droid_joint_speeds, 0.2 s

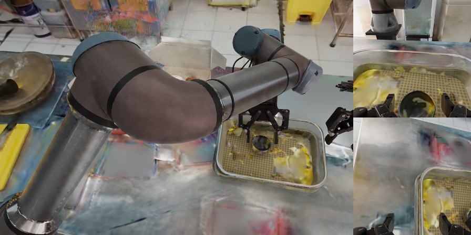R joints 69 -79 109 -98 -82 -23, 453 -295 123, -28 26 -92, 2 96 27, 70. L joints 50 -38 61 -68 -125 -28, 461 -104 64, -81 -8 -59, -8 100 -2, 73. Camera 71 5 769, 52 19 -83, 20 -97 -9

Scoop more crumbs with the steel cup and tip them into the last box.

[0.00, 0.00, 0.00, 0.00, 0.00, 0.00, 0.20, 0.01, -0.01, -0.07, 0.08, 0.01, 0.01, 0.15]
